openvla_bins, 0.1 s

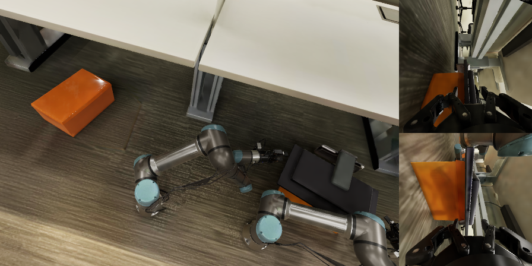R 992 470 1184, -38 -80 46, 12 -54 -83, 67. L 519 146 1327, 99 2 12, 11 -53 -84, 67. Camera 1289, 12 -54 -83

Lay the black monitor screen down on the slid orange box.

129 127 124 128 128 128 194 127 126 125 128 128 128 194
